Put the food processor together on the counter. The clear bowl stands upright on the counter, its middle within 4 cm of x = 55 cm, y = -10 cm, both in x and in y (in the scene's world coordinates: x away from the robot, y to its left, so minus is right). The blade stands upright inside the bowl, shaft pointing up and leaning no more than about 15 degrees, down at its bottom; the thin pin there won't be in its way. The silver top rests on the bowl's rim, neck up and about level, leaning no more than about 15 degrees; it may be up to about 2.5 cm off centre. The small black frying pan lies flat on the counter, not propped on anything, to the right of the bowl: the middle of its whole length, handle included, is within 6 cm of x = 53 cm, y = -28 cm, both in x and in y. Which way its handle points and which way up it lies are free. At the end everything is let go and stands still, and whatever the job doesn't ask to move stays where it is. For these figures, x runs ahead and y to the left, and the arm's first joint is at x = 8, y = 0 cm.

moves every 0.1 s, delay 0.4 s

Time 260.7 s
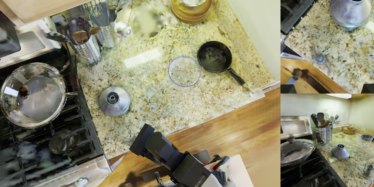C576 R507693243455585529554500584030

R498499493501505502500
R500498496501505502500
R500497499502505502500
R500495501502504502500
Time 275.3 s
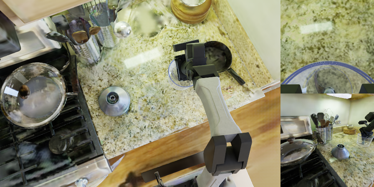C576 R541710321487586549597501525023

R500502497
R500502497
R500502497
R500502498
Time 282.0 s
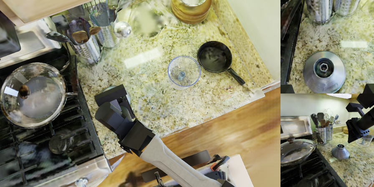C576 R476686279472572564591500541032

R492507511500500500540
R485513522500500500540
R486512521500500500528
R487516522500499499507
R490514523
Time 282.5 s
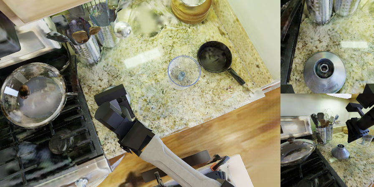C576 R476686279472572564591500541039

R489512526
R493510521
R497512514
R499511510
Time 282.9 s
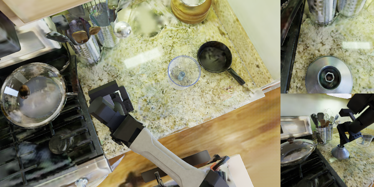C576 R469692285472572564591499541075

R499512509
R501514508
R504514506498498499500
R505516504498498498500
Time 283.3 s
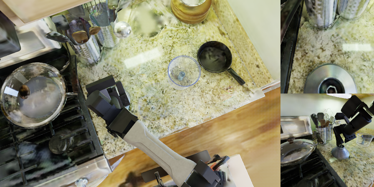C576 R467695290473572564592499540074

R506517504498497498500
R506519503498497498500
R507522503497497497500
R507523501496497496500
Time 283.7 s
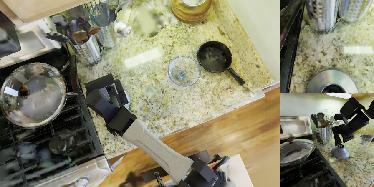C576 R465696292472570566592500539074

R507521500496497496500
R507517498496497497500
R507513498497497497500
R508513498497497498500
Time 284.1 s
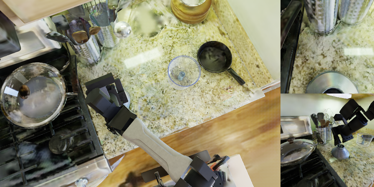C576 R465697294471569567592501539074

R508513498497497497500
R508511498497498497500
R504505499
R502503498
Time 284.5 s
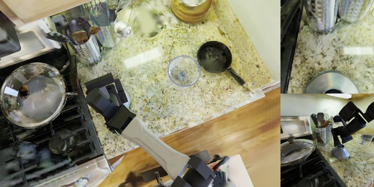C576 R464699294472569566592500539074

R501503497
R502503498
R502503498
R502502498
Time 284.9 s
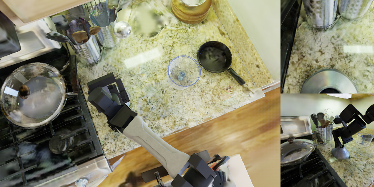C576 R466701294472571565591499541074

R502502499
R502502499
R501501499
R502501499
R501501499
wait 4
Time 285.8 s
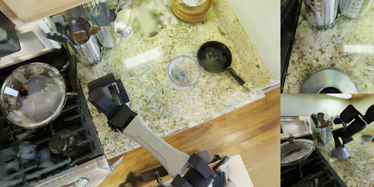C576 R466702293472572564591499541074

hold
hold
hold
hold
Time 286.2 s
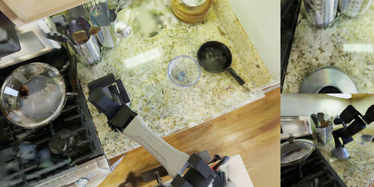C576 R466702293472572563591499541074

R499499500500500501460
R499499500500500501460
R499499500500500501460
R500499501500500501460
R500499500500500501460
R500499501501500500460
R500481501
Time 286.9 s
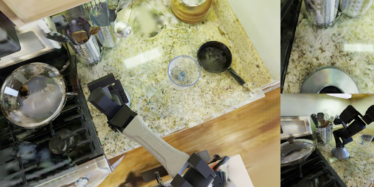C576 R466702293472572563591499542061

R500463501
R513447505
R526438511501500500460
R541437516501500501460
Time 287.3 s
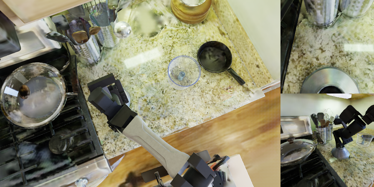C576 R466702293472572563591499542060

R551433519502500501460
R538441511504498503490
R536436509506496504490
R537432509507495505490
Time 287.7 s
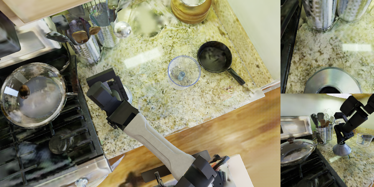C576 R471692296474575561592499540053

R538433511507495506490
R542434513508496506490
R542438512508496505490
R538446509508495504490
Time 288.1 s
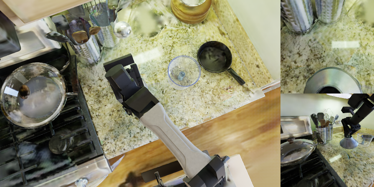C576 R485684301477578559592498538053

R537452508508494504490
R538457507508495504490
R540458509508495504490
R540458510509495504490
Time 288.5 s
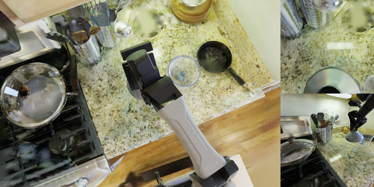C576 R498675307477577559593499537053

R539457511510495504490
R524460506511494504490
R523463506511494503490
R526465508510494503490
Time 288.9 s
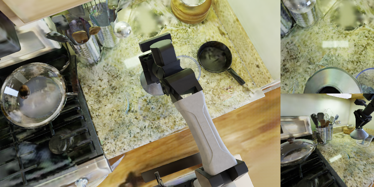C576 R512674311477579557593500537053

R530465510510495503490
R526466509510496503490
R522470510510496502490
R515475508509495502490
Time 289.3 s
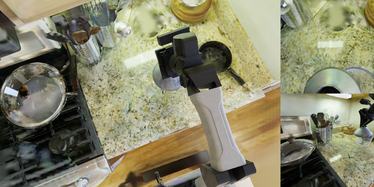C576 R523672315475578557592502538053

R513476508508495502490
R512477508508495501490
R511479509508496501490
R508483508507496501490
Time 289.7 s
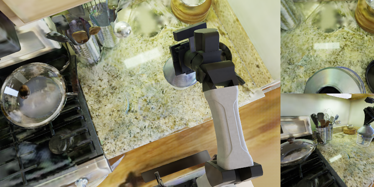C576 R533670318474577559593502537053

R506485508506496501490
R506485508506497501490
R507484509506497500490
R507483508507497500490
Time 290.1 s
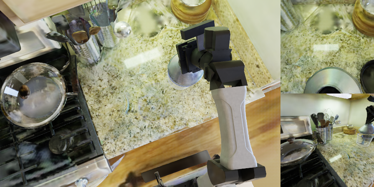C576 R537668319473575560592502538053

R504482508507497500490
R502483506507498501490
R499483506507498501490
R499483506506498501490
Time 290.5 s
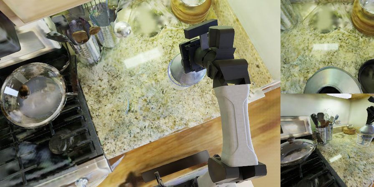C576 R540669320473576559592502539053

R499483506507498501490
R499483506507498501490
R499484505506498500490
R500485505506499500490
R500487504505499500490
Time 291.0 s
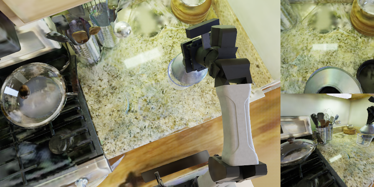C576 R541668320472576559592502540053

R500494502
R500496501
R500496501
R500496501
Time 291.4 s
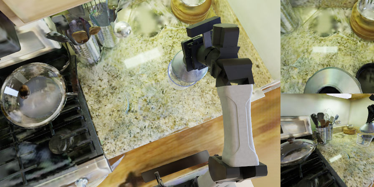C576 R541666321471573561591501541053

R500496501
R500497500
R500497500
R500497500
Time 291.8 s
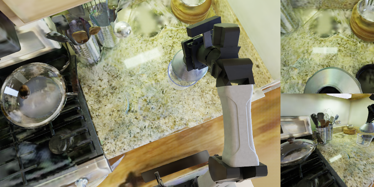C576 R541665321471573562591501541053

R500498499
R500498499
R500498499
R500498499
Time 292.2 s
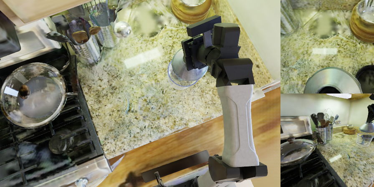C576 R541665321471573562591501541053

R500498499
R500498499
R500498499
R500498499
R496506498
R491514496
R490524496
R492530497
R492526501
R494522503
R495518503
R496514502
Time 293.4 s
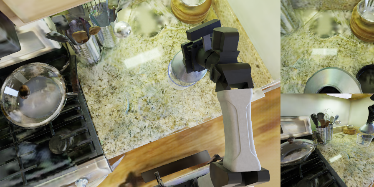C576 R540668320471572563591500542053

R496514500
R496514500
R496514499
R496515498
